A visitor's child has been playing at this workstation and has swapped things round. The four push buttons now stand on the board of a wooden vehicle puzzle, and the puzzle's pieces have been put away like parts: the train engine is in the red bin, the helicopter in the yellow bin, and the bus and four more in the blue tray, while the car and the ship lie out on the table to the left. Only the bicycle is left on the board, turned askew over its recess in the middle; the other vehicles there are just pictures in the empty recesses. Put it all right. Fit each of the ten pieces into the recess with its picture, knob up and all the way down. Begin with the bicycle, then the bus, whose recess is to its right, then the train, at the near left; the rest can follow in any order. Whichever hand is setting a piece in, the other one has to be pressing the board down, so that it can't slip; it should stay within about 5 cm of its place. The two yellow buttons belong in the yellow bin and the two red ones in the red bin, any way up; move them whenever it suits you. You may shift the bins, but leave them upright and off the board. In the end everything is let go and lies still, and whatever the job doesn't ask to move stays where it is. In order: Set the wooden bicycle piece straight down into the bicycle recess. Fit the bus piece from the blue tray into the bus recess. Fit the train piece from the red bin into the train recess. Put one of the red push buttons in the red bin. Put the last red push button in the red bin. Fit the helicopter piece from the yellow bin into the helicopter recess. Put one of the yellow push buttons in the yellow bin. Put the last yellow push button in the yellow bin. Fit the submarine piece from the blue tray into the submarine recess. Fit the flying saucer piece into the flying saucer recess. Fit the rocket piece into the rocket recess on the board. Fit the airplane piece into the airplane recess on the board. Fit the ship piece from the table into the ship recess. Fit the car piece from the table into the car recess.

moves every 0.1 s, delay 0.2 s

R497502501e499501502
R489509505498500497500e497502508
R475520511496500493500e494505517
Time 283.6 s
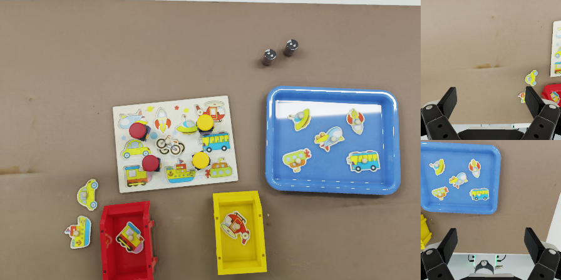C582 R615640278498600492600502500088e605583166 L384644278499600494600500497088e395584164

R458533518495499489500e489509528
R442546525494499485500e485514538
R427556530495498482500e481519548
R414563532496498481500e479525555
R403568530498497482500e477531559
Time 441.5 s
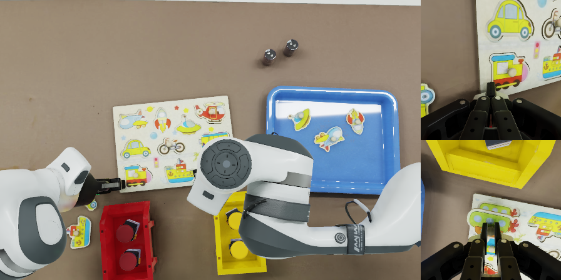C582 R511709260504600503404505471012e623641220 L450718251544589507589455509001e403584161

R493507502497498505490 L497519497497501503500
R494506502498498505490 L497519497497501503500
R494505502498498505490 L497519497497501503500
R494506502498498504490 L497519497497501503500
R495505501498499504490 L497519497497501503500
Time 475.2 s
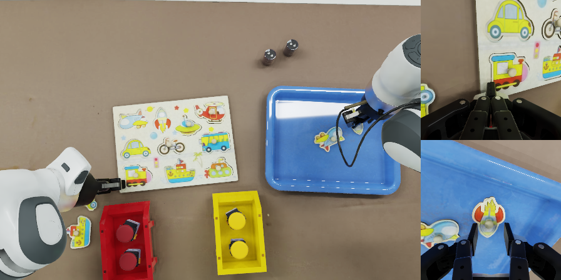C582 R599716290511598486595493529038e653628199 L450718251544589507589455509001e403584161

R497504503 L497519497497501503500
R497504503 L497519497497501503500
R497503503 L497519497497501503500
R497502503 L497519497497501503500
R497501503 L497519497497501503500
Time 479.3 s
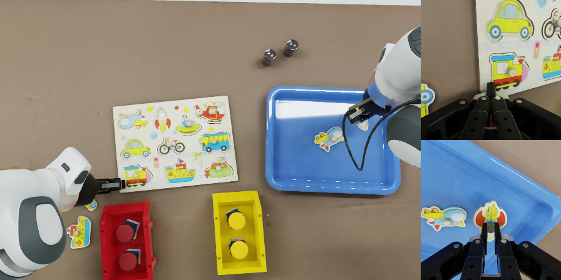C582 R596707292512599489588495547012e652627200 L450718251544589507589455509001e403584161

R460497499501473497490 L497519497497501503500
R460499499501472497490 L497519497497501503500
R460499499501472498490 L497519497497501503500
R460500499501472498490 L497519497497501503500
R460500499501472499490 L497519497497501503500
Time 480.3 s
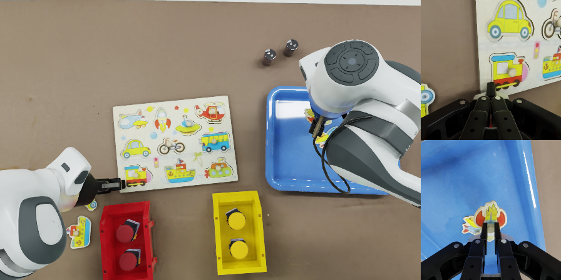C582 R568703292519598499536494593012e639626208 L450718251544589507589455509001e403584161

R454503502501473502490 L497519497497501503500
R453503503500473503490 L497519497497501503500
R453504503500473503490 L497519497497501503500
R452504504500472503490 L497519497497501503500
R452504505500472503490 L497519497497501503500
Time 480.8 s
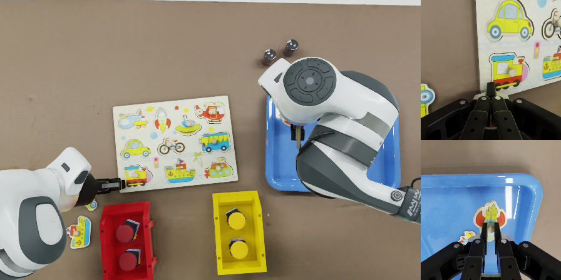C582 R552702291519598507497493600012e632627212 L450718251544589507589455509001e403584161

R452504505499473503490 L497519497497501503500
R452504505499473503490 L497519497497501503500
R451504505499473503490 L497519497497501503500
R451504505499473503490 L497519497497501503500
R451504505499473502490 L497519497497501503500
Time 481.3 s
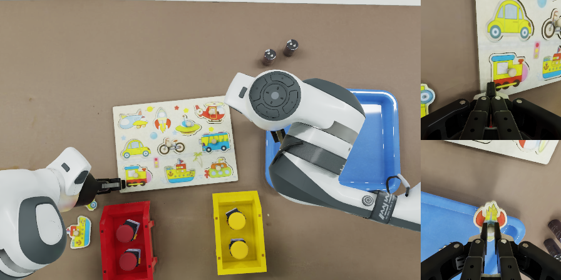C582 R538702292515598512465494594012e626629215 L450718251544589507589455509001e403584161

R451505505500473502490 L497519497497501503500
R451505505500473502490 L497519497497501503500
R451505505500473502490 L497519497497501503500
R452505505499473502490 L497519497497501503500
R452505506499473503490 L497519497497501503500
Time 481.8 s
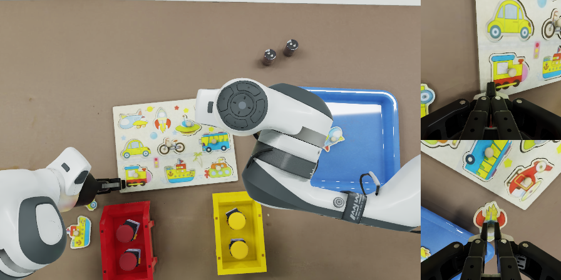C582 R521702292510598516432495573012e617632219 L450718251544589507589455509001e403584161

R451505506499473503490 L497519497497501503500
R451505506499473503490 L497519497497501503500
R451505505499473502490 L497519497497501503500
R450505505500473502490 L497519497497501503500
R450505505500473502490 L497519497497501503500
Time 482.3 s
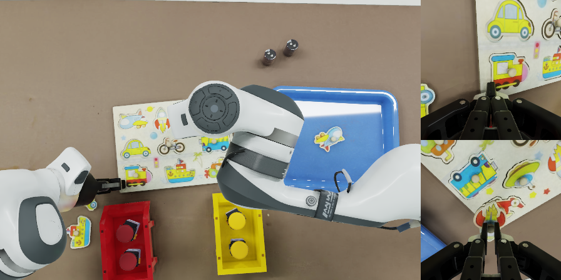C582 R507702292504598517412495548012e609636221 L450718251544589507589455509001e403584161

R450505505500473502490 L497519497497501503500
R450504505499473502490 L497519497497501503500
R450504506499473502490 L497519497497501503500
R450504506499473502490 L497519497497501503500
R450507506500473503490 L497519497497501503500
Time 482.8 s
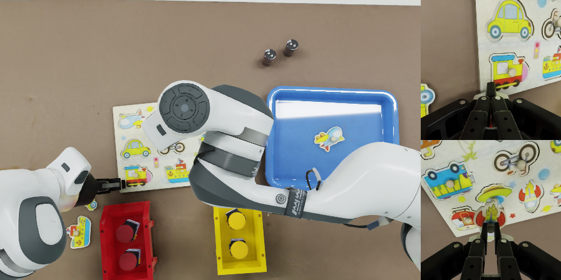C582 R491703292498599517401496514012e598640222 L450718251544589507589455509001e403584161

R453510506500474503490 L497519497497501503500
R463510505500481503490 L497519497497501503500
R473515505500489502490 L497519497497501503500
R480518506500495502490 L497519497497501503500
R484519505500498502490 L497519497497501503500
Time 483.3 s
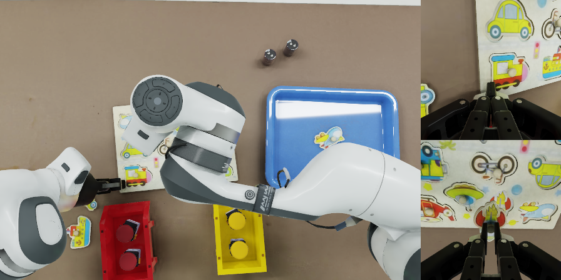C582 R477705292492599514402495481012e586645221 L450718251544589507589455509001e403584161

R485518505 L497519497497501503500
R487514504 L497519497497501503500
R488508504 L497519497497501503500
R490504504 L497519497497501503500
R491501504 L497519497497501503500
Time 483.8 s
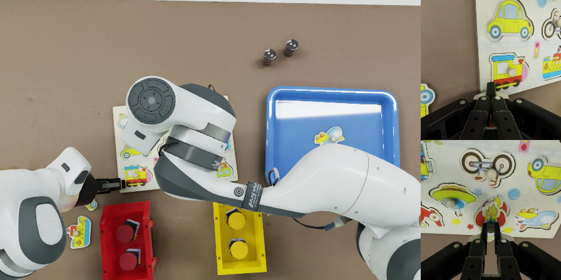C582 R475711293492599513402495480012e583648221 L450718251544589507589455509001e403584161

R491500504 L497519497497501503500
R491500503 L497519497497501503500
R491500503 L497519497497501503500
R492504502 L497519497497501503500
R494508502 L497519497497501503500
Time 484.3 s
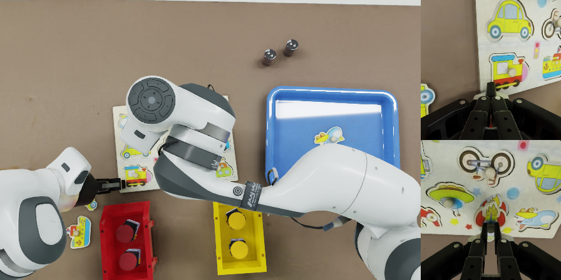C582 R474711293491599514402494480012e582648221 L450718251544589507589455509001e403584161

R497509501 L497519497497501503500
R499509501 L497519497497501503500
R499509501 L497519497497501503500
R500507501 L497519497497501503500
R500504500 L497519497497501503500
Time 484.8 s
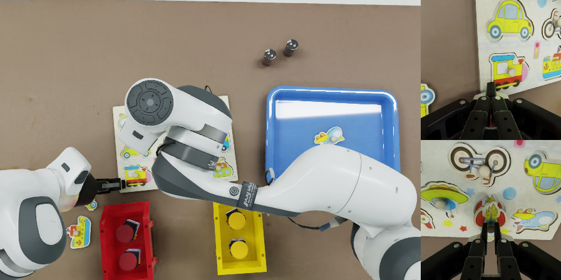C582 R472714293491599514402494479012e581650221 L450718251544589507589455509001e403584161

L497519497497501503500
L497519497497501503500
L497519497497501503500
L497519497497501503500
L497519497497501503500
L497519497497501503500
L497519497497501503500
R500502500 L497519497497501503500
R501504499 L497519497497501503500
R501505499 L497519497497501503500
R501507498 L497519497497501503500
R501506498 L497519497497501503500
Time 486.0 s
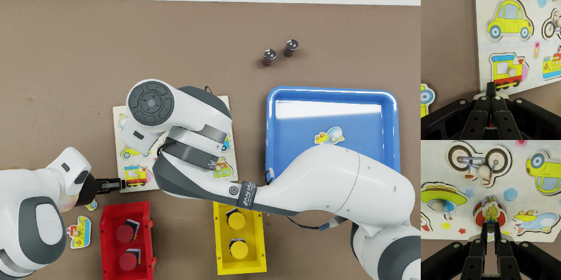C582 R472715294491599514402494479012e581651221 L450718251544589507589455509001e403584161

R500504498 L497519497497501503500
R500502498 L497519497497501503500
R501501498 L497519497497501503500
R501501498 L497519497497501503500
R501501498 L497519497497501503500
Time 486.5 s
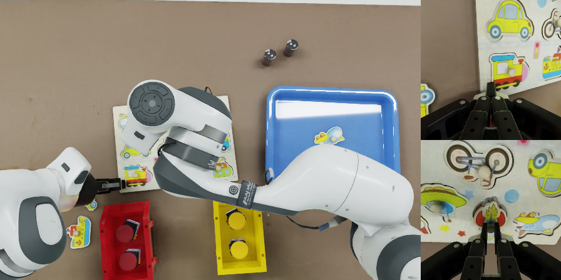C582 R472716294491599514402494479012e581651221 L450718251544589507589455509001e403584161

R501501498 L497519497497501503500
R501501498 L497519497497501503500
R501501498 L497519497497501503500
L497519497497501503500
L497519497497501503500
L497519497497501503500
L497519497497501503500
L497519497497501503500
L497519497497501503500
L497519497497501503500
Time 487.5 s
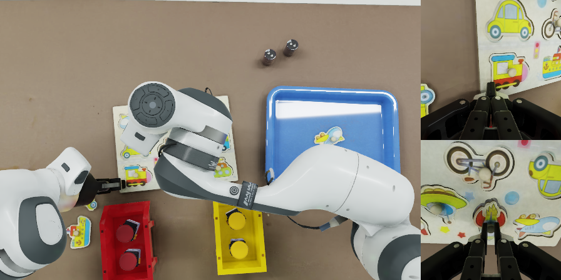C582 R472717293490599514402493479012e582651221 L450718251544589507589455509001e403584161

L497519497497501503500
L497519497497501503500
L497519497497501503500
L497519497497501503500
L497519497497501503500
L497519497497501503500
L497519497497501503500
R500500500 L497519497497501503500
R500501500 L497519497497501503500
R500502500 L497519497497501503500
R500503500 L497519497497501503500
R500505500 L497519497497501503500
R500508500 L497519497497501503500
R500508500 L497519497497501503500
R500508500 L497519497497501503500
R500507500 L497519497497501503500
R500507500 L497519497497501503500
R500507500 L497519497497501503500
R500507500 L497519497497501503500
R500507500 L497519497497501503500
R500507500 L497519497497501503500
R500505500 L497519497497501503500
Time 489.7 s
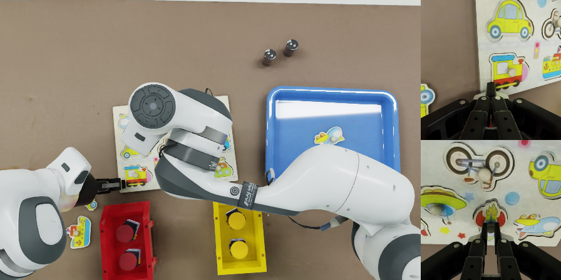C582 R473717293490598514402494479012e582651221 L450718251544589507589455509001e403584161

R500505500 L497519497497501503500
R500503500500500500516 L497519497497501503500
R500502500500500500516 L497519497497501503500
R500500500500500500516 L497519497497501503500
R499497500500500501508 L497519497497501503500
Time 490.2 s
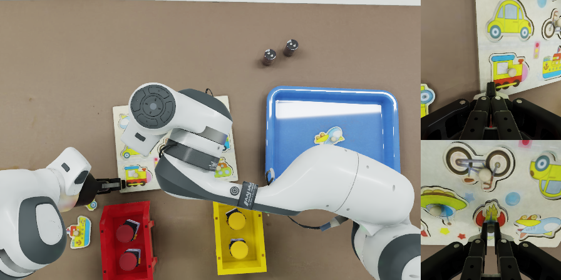C582 R473718293491599514402494479021e582651222 L450718251544589507589455509001e403584161

R499482500500500500500 L497519497497501503500
R499470500499499500500 L497519497497501503500
R504456499497499498500 L497519497497501503500
R510445499496498496500 L497519497497501503500
R524451499495497495500 L497519497497501503500
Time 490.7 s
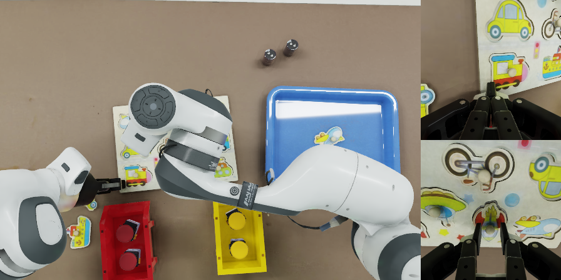C582 R472716293490599514402493480028e582651221 L450718251544589507589455509001e403584161

R534461497494496495500 L497519497497501503500
R542474494493496495500 L497519497497501503500
R547483491493495495500 L497519497497501503500
R549488488493495495500 L497519497497501503500
R550488485493494496500 L497519497497501503500
